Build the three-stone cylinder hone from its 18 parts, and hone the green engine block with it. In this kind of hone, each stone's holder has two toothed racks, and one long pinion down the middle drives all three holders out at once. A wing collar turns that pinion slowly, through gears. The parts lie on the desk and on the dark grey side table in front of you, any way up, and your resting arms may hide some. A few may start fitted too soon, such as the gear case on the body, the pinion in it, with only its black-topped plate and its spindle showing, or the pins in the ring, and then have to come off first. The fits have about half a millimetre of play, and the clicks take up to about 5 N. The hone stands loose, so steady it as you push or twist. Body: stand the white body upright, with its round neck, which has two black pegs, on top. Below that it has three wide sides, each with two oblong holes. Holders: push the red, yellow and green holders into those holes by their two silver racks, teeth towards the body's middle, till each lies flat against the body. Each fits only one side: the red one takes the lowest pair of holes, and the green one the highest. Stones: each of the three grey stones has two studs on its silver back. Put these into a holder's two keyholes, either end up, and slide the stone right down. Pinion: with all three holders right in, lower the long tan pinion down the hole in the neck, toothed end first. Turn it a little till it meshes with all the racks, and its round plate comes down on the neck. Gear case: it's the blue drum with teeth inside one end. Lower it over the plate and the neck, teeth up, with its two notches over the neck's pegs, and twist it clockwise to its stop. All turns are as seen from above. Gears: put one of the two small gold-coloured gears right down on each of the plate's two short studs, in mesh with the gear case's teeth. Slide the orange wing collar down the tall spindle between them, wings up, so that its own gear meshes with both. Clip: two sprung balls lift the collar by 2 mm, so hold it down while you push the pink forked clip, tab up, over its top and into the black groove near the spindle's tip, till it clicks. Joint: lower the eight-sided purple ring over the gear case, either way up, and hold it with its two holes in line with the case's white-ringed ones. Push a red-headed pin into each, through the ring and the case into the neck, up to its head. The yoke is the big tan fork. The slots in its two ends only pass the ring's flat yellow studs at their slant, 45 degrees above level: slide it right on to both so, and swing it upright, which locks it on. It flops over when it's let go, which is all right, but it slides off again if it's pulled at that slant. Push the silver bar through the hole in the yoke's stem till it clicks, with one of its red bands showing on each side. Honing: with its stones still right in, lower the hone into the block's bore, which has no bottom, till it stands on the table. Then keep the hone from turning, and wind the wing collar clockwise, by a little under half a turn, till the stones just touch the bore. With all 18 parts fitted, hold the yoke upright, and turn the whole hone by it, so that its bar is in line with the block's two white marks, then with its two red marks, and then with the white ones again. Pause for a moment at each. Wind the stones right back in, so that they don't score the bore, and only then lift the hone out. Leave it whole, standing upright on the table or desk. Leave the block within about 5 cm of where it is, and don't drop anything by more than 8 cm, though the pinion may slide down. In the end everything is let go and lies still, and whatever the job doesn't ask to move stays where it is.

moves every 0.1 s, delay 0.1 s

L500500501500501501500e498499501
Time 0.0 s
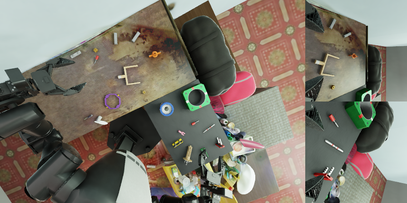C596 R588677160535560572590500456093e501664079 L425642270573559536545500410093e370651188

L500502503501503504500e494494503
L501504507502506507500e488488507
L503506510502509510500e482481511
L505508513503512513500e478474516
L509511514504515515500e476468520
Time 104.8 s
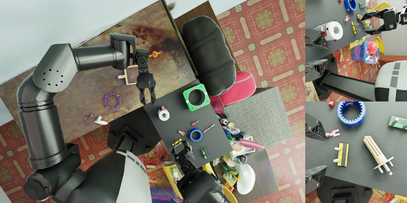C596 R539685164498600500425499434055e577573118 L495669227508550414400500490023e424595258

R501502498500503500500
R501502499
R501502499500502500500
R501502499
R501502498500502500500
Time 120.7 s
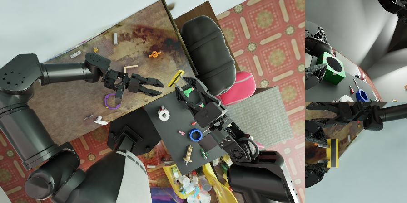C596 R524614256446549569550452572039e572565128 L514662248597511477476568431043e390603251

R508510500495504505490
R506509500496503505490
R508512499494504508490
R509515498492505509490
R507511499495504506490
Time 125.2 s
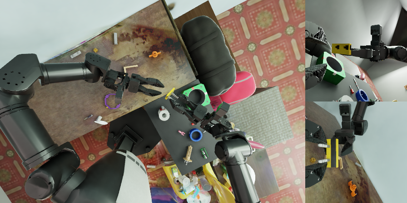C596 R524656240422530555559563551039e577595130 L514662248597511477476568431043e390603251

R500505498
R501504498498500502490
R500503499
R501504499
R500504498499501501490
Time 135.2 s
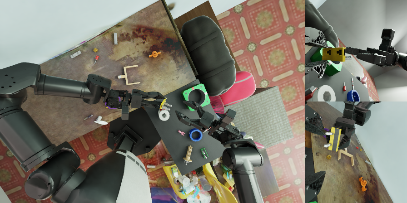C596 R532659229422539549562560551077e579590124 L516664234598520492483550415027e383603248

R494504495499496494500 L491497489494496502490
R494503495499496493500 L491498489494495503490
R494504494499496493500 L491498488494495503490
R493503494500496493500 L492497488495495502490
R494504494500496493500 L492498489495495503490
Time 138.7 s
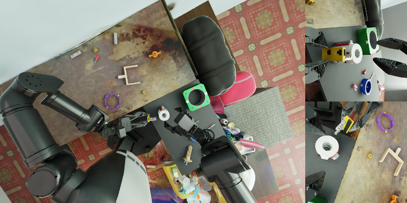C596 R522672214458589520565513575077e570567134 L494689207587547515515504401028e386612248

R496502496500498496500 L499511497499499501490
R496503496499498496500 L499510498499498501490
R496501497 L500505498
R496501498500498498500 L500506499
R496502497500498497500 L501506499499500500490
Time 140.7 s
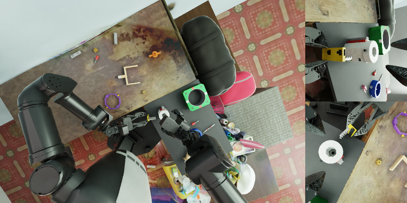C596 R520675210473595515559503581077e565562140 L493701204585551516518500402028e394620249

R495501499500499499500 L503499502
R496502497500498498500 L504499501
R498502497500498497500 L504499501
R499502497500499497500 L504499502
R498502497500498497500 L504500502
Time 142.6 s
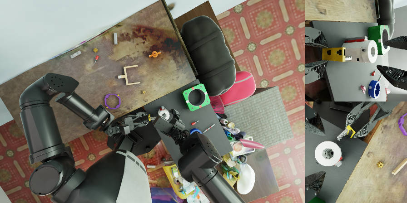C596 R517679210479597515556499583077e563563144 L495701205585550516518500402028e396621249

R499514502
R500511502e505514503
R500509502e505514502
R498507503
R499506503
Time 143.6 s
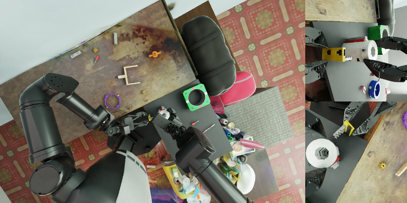C596 R516686211479597515556499583063e564570148 L495701205585550516518500402028e396621249

R500501500500500500460
R501500500500507500490
R501500500500513500490
R501500500499514500490
R500500500500514501490
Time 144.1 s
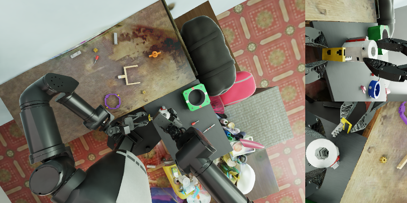C596 R516686211481597518566499575063e565571147 L495701205585550516518500402028e396621249

R500500500500514500490e505510497
R500500499500514500490
R498500500500514501490
R499500501500514501490
R500501501500508500490
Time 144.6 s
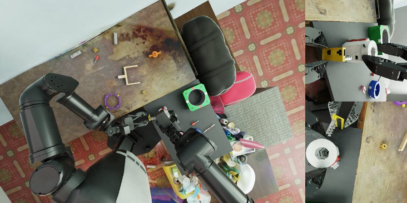C596 R516686211486596522583499555063e566574147 L495701205585550516518500402028e396621249

R500502500
R500503499
R500505499
R500506500
R500506499
R500506499
R500506499
R500506499
R500506499
R500506499
R500506499
R500506499
R500506499
R500506499
R500506499
R500506499
R500506499
R500506499
R500506499 L502500501500499501490
R500506499 L503500501
R500506499 L504498501
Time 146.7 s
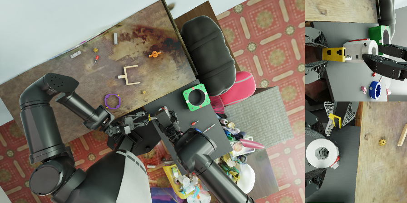C596 R516686212487596523586499552063e566575147 L495702205584551516519500402028e396621249

R500506499 L503499501
R500506499 L503499501
R500506499 L503499500
R500506499 L503499500
R500506499 L504499500
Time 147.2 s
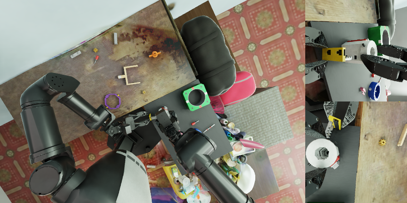C596 R516686212487596523586499552063e566575147 L496701205584551517519500402028e397621250

R500506499 L504499501
R500506499 L504499501499499499490
R500506499 L503500500
R500506499 L502501499
R500506499 L502500500
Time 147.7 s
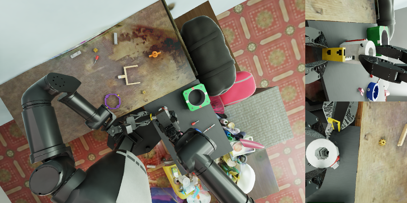C596 R516686212487596523586499552063e566575147 L498701206585551517520499402028e398621250

R500506499 L502500501
R500506499 L503500501
R500506499 L502500501
R500506499
R500506499
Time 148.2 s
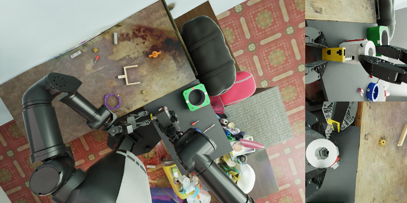C596 R516686212487596523586499552063e566575147 L498701206585551517520499402028e398622250

R500506499
R500506499
R500506499
R500506499
R500506499
R500506499
R500506499
R500506499
R500506499
R500506499
R500506499 L502500500
R500506499 L503500501
R500506499 L504499501
R500506499 L503500501501501500490
R500506499 L503500501
R500506499 L503499501
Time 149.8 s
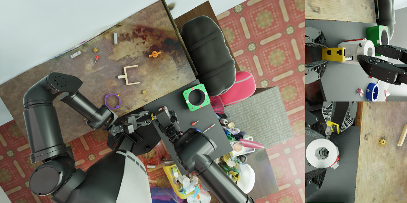C596 R516686212487596523586499552063e566575147 L500701206585551517520499402028e399622250

R500506499 L503499500
R500506499 L503499500
R500506499 L503499500
R500506499 L502499500
R500506499 L502499500
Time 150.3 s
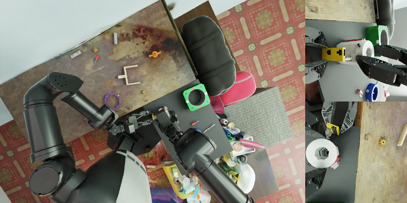C596 R516686212487596523586499552063e566575147 L501701207585551517520499402028e400622250

R500506499 L503499500
R500506499 L503499500
R500506499 L503499501
R500506499 L503499501
R500506499 L504499501
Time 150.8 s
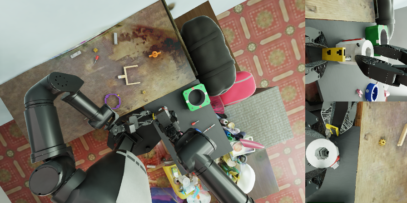C596 R516686212487596523586499552063e566575147 L501701207585551516519499402028e401622251

R500506499 L504499500
R500506498 L502499500
R500506498
R500506499
R500506499
R500506498
R500506498
R500506499
R500506499
R500506498
R500506498
R500506498
R500506498
R501506498
R501506498 L503500500
R500506498 L506500501
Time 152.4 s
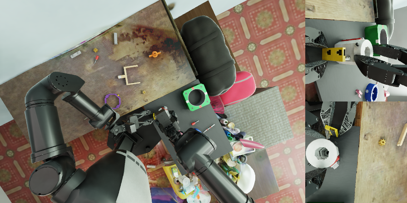C596 R516686212487596523586499552063e566575147 L502701207585551516519500402028e402622251

R500506498 L508500501
R501506498 L507500501
R501506498 L507500501
R500506498 L506500501
R500506498 L506500501
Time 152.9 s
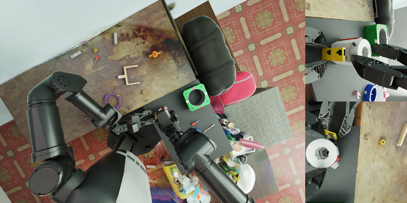C596 R516686212487596523586499552063e566575147 L505701208585551517520499402028e404622251

R501506498 L506500501
R501506498 L506500501
R500506498 L504500501
R500506498 L503500501
R501506498 L503500501
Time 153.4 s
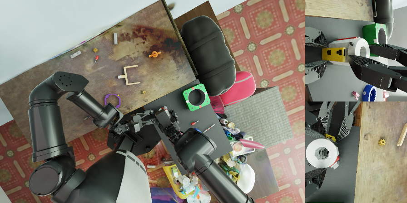C596 R516686212487596523586499552063e566575147 L507701208585551516519499402028e405622251

R501506498 L504500501
R500506498 L504500500
R500506498 L504500500
R501506498 L504500501
R501506498 L503500501
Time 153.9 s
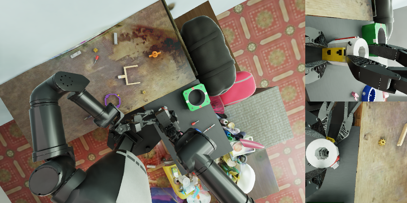C596 R516686212487596523586499552063e566575147 L508701208585551516519499402028e406622251

R500506498 L503500500
R500506498 L504500500
R501506498 L504500501
R501506498 L503500501
R500506498 L503500501
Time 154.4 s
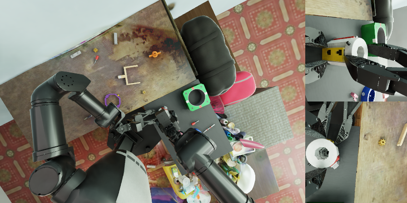C596 R516686212487596523586499552063e566575147 L510701208585551516519499402028e407623252

R500506498 L504500501
R501506498 L503500500
R501506498 L503500500
R500506498 L503500501
R500506498 L503500501
R500506498 L503500500
R500506498 L503500500
R500506498 L503500501
R500506498 L503500500
R500506498 L503500500
R500506498 L503500500
R500506498 L503500500
R500506498 L503500500
R500506498 L503500500
R500506498 L503500500
R500506498 L501500500
R500506498 L500500500
R500506498 L500500500500500500514
R500506498 L500500500500500500511
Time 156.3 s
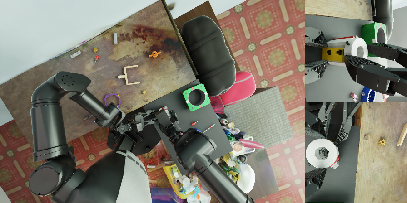C596 R516686212487596524586499552063e566575147 L510701209584551517520499402028e407623252

R500506498 L500500500500500500509
R500506498
R500506498 L499502500
R500506498 L499502500
R500506498
R500506498 L496499499
R500506498 L492497498
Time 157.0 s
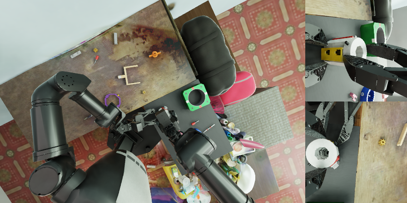C596 R516686212487596524586499552063e566575147 L510701208585551516519499402037e407622252

R500506498 L488494499
R500506498 L486494499
R500506498 L490496499
R500506498 L490497503501501502500
R500506498 L489496507503503503500
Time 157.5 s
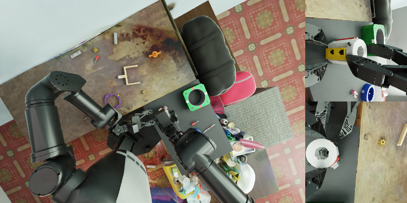C596 R516686212487596524586499552063e566575147 L505698208585551516519499402037e402620252

R500506498 L489495509503503503500
R500506498 L490496510503503504492
R500506498 L491498512503503504492
R500506498 L492498514503504504494
R500506498 L491498514504504504500
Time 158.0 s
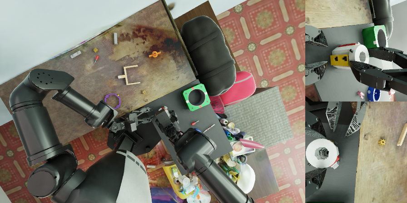C596 R516686212487596524586499552063e566575147 L500697212582556513512506401031e395613252

R500506498 L494497512503502503500
R500506498 L494498510503502503500
R500506498 L494499512503504504500
R500506498 L493499514504504504500
R500506498 L493498515504504504500
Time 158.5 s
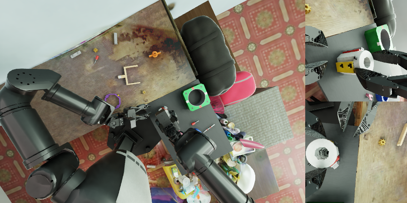C596 R516686212487596524586499552063e566575147 L497697218579561511505512401030e388607250

R500506498 L493498513503504504500
R500506498 L496498512503502503500
R500506498 L495499511503503503500
R500506498 L494499511503504504500
R500506498 L493498515504503504500
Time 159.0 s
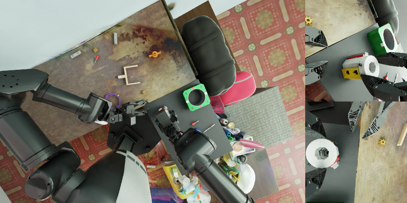C596 R516686212487596524586499552063e566575147 L494697224575566509497518402030e382603247

R500506498 L494497514504504504500
R500506498 L494497515504504504500
R500506498 L497497512503503502500
R500506498 L497497512503503502500
R500506498 L494499513504503504500
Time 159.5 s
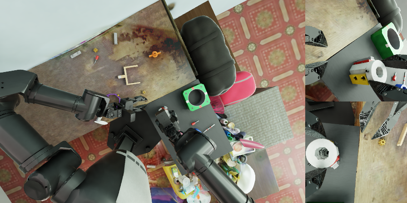C596 R516686212487596524586499552063e566575147 L490696230571570508488523403030e377601244

R500506498 L495497516504503504500
R500506498 L495497514504504504500
R500506498 L495497516504504504500
R500506498 L496498511503503503500
R500506498 L496498513503503502500
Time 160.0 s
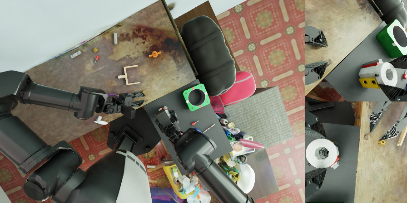C596 R516686212487596524586499552063e566575147 L487696236566575507479527406030e374601243

R500506498 L494499513503504503500
R500506498 L493498516504503504500
R500506498 L494498516504504504500
R500506498 L495497515504504504500
R500506498 L496498513503502503500
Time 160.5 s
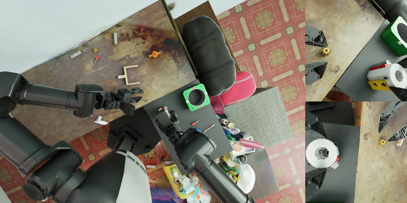C596 R516686212487596524586499552063e566575147 L484696242561579507470531410030e372600241

R500506498 L496498512503503503500
R500506498 L493499514504504504500
R500506498 L493498515504504504500
R500506498 L494499515504503504500
R500506498 L494499516504503504500
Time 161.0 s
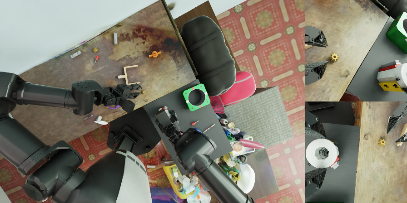C596 R516686212487596524586499552063e566575147 L481696248556583507462534414030e372600240

R500506498 L495499511503503503500
R500506498 L495498512503503503500
R500506498 L494499513503504504500
R500506498 L494498516504503504500
R500506498 L493499515504503504500
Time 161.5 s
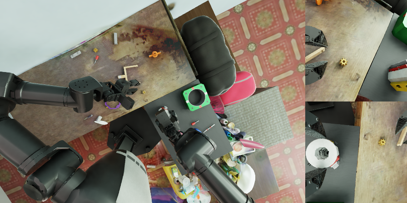C596 R516686212487596524586499552063e566575147 L478695254551586509453535419030e371600240

R500506498 L493499515504504504500
R500506498 L495499512503503503500
R500506498 L495499511503503503500
R500506498 L494499512503504504500
R500506498 L493498515503504504500
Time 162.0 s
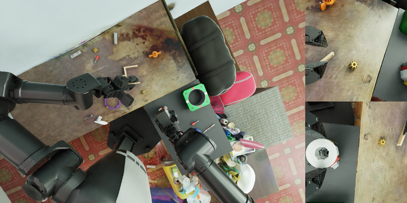C596 R516686212487596524586499552063e566575147 L475695260545589510445537425030e371600240

R500506498 L494498515504503504500
R500506498 L494499515504503504500
R500506498 L495499511503503503500
R500506498 L495499512503503503500
R500506498 L494499513503504504500
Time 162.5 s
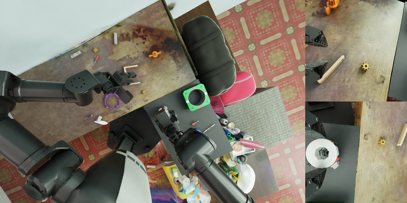C596 R516686212487596524586499552063e566575147 L472695266540591513438537431030e371600240

R500506498 L493498515503504504500
R500506498 L494498514504504504500
R500506498 L494499514504504504500
R500506498 L495499510503503503500
R500506498 L495499512503503503500
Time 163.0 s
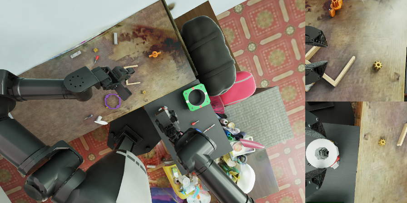C596 R516686212487596524586499552063e566575147 L469695272534593516430536438030e372600240

R500506498 L494499513503504504500
R500506498 L493499515504504505500
R500506498 L494498514504504504500
R500506498 L494498514503504504500
R500506498 L495499512503502503500
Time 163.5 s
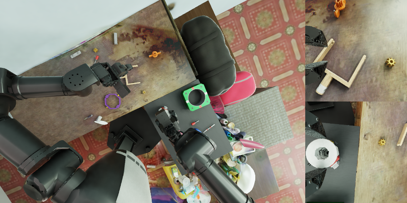C596 R516686212487596524586499552063e566575147 L465694278528594519423534446030e372599241

R500506498 L496498512503503503500
R500506498 L494499512503504504500
R500506498 L493499515504504504500
R500506498 L494499514504504504500
R500506498 L494498514504504505500
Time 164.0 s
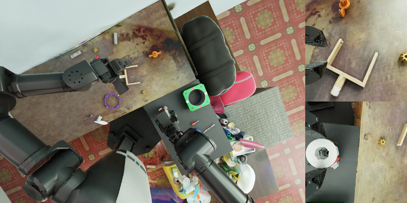C596 R516686212487596524586499552063e566575147 L462694285523595522418531453030e373599241

R500506498 L495498511503503504500
R500506498 L496498512503503503500
R500506498 L494499513503504504500
R500506498 L493499515503504504500
R500506498 L494498515504504504500
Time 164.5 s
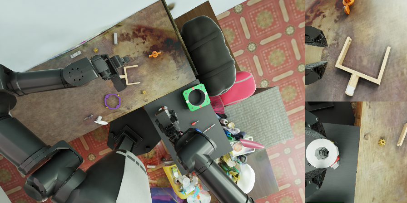C596 R516686212487596524586499552063e566575147 L459694290518595526412527460030e374598242

R500506498 L493498515504504504500
R500506498 L496498510503503503500
R500506498 L495498512503503503500
R500506498 L495499513503504504500
R500506498 L493499515504504505500
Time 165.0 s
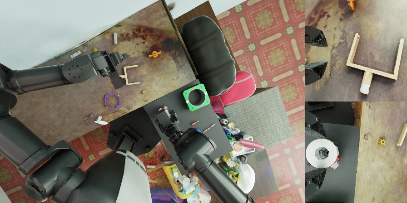C596 R516686212487596524586499552063e566575147 L456693297514594530408524468030e375598243

R500506498 L493498514504504505500
R500506498 L493499514503504504500
R500506498 L495499511503503503500
R500506498 L495499511503503503500
R500506498 L494499511503504504500
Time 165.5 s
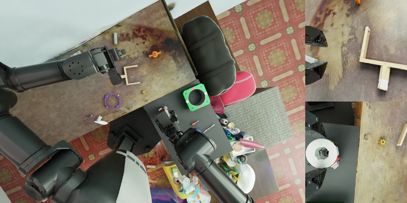C596 R516686212487596524586499552063e566575147 L453693303509593535405519476030e376597244

R500506498 L492499514504504505500
R500506498 L493500514504504505500
R500506498 L493500513503504504500
R500506498 L494500510502503503500
R500506498 L495499510502503503500
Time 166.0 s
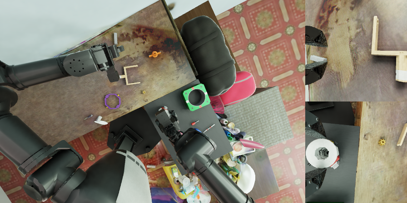C596 R516686212487596524586499552063e566575147 L450692309505591540402513484030e377597245

R500506498 L496499510503503503500
R500506498 L496499510503503503500
R500506498 L496501508502503503500
R500506498 L496500508502502503500
R500506498 L497500507502502502500
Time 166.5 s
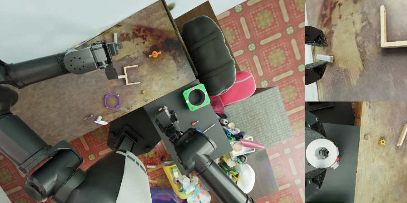C596 R516686212487596524586499552063e566575147 L448692314503590544401508490030e378596246

R500506498 L497500506502502502500
R500506498 L497500506501502502500
R500506498 L498500505501502502500
R500506498 L498499505
R500506498 L498500503501501501500
